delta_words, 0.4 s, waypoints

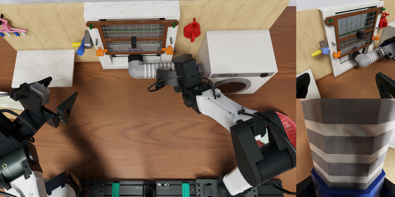R 121 824 401, -3 71 71, -2 -71 71, 58. L -229 612 243, 50 20 84, 86 1 -51, 81. Camera 914, 0 94 33, 100 0 0

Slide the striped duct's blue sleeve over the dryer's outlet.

R right 4 near 1 cw 1 tipright 1 close 41 L right 0 tipaway 0 open 1
